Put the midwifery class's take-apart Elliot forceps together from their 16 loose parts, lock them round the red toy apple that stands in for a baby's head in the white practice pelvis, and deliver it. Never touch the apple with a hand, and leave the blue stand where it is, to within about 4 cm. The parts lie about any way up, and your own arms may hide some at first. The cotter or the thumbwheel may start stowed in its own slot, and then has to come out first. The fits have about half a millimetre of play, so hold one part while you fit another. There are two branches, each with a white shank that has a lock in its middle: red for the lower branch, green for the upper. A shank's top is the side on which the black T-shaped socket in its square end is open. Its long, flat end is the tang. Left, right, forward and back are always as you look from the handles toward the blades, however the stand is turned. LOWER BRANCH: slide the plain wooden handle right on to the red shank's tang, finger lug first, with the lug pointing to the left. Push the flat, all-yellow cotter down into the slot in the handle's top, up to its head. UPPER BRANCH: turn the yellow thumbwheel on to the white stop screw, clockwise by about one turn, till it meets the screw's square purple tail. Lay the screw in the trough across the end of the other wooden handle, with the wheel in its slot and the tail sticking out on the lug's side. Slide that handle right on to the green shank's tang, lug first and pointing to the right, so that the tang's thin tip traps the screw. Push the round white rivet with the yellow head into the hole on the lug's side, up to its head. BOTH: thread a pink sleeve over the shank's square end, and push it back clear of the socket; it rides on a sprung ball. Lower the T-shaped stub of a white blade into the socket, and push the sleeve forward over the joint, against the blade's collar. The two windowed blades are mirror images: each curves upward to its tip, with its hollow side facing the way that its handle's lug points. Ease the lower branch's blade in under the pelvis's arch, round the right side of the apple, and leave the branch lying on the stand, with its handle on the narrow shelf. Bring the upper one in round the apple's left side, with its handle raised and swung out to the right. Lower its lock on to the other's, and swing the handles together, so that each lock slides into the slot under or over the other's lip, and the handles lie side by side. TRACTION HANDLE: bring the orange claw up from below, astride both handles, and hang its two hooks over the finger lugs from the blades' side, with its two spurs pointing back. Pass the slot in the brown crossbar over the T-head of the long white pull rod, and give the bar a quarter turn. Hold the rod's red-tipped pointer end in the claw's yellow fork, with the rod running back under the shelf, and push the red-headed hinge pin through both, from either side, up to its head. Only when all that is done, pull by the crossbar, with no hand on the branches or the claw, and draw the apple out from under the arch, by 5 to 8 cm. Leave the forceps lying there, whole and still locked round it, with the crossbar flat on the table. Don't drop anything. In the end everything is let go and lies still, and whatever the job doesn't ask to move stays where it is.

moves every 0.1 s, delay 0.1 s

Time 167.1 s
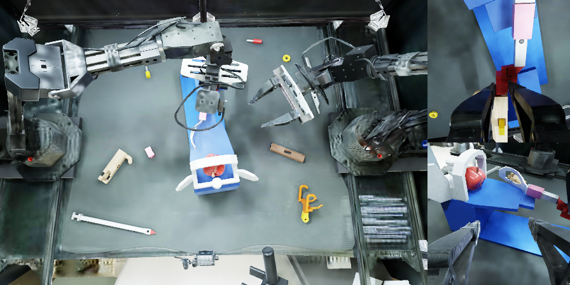C576 R523666309413520456454494588058 L498672330500600499401500513014

R500510499497500496500 L500493496
R500509499497500497500 L500493496
R500510499497500497500 L500494497
R500509499497500497500 L500495497
R500510499497501496500 L500495497
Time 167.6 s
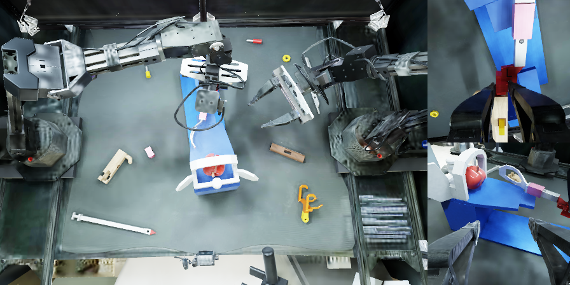C576 R523666309413520456454494588058 L498672330501600499401501514014

R500510499496501496500 L500495497
R500509499496500497500 L500495497
R500509499496500497500 L500495498
R500510499497500497500 L500496497
R500513499497500497500 L501494498
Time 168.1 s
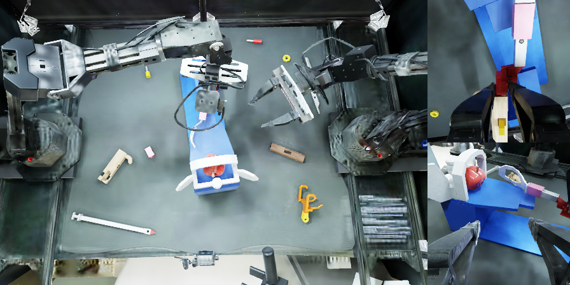C576 R523666309413520456454494588058 L498672330501600499401501514014

R500515498497500496500 L502493499
R500514499496501496500 L502493499
R501512498496501496500 L503493499
R501509498496500496500 L502497498
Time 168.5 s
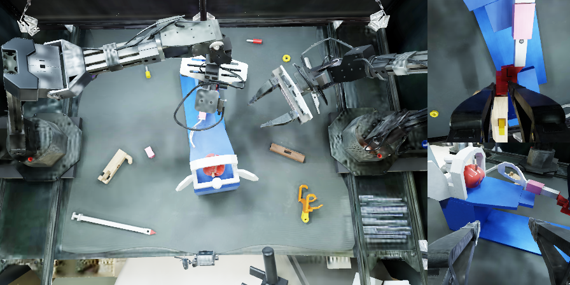C576 R523667309412520456454494589058 L498671329500600499401501514014

R501506498497500496500 L501499498
R501506498497500497500 L501498498
R501508498497500497500 L500498497
R501509498496500496500 L499498497
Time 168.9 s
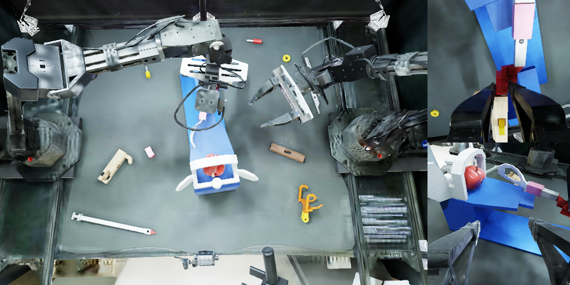C576 R523666309412520456454493589058 L498671330501600499401501514014

R501509498496500496500 L499498497
R501509499497500496500 L500496498
R500509499497500497500 L501496497
R500509500497501497500 L500495498
